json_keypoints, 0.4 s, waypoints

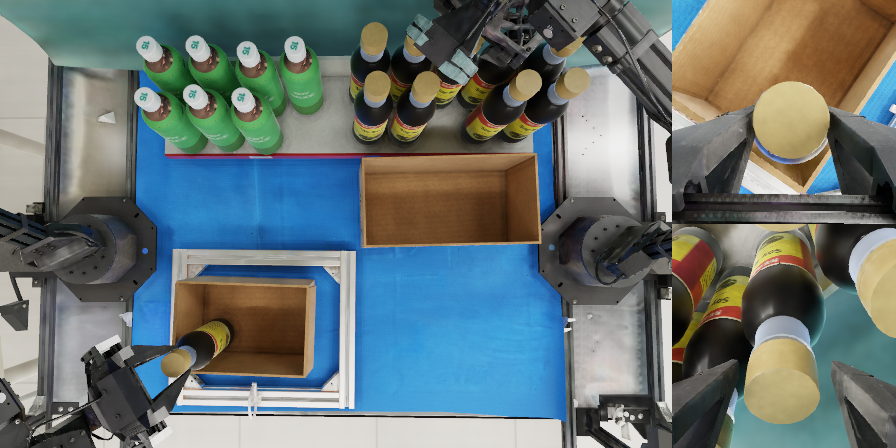R 300 -174 270, 1 0 -100, 68 73 1, 52. L -169 253 226, 30 -50 -81, -84 -54 1, 35. Camera 3 2 870, 6 2 -100, 0 -100 -2
{"right": {"points": [299.1, -174.1, 390.2, 275.3, -200.2, 270.0, 324.1, -147.6, 270.4]}, "left": {"points": [-205.4, 313.2, 323.0, -192.1, 238.4, 226.1, -145.6, 268.0, 225.3]}}

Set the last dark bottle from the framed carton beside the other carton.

{"right": {"points": [299.2, -174.0, 389.7, 274.7, -200.8, 269.5, 324.9, -146.7, 269.9]}, "left": {"points": [-204.3, 313.2, 321.0, -176.3, 247.8, 223.9, -159.4, 258.5, 223.6]}}
